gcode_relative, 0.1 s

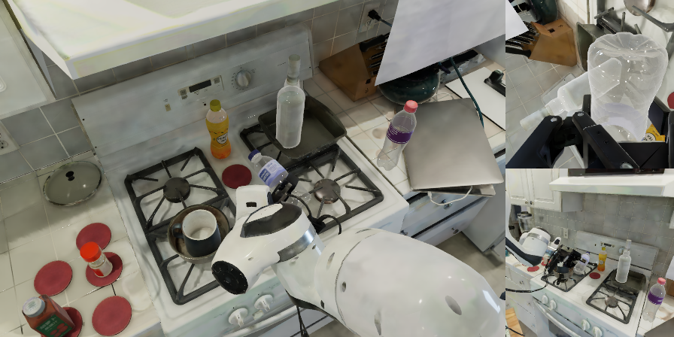R 499 90 210, 76 -48 -44, -15 54 -83, 55. Camera -4 260 959, 60 -11 -79, -18 -98 0

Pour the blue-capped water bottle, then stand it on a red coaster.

G91 G1 X-7.0 Y13.1 Z-1.6 A-1.3 B-1.9 C1.2 S14.3
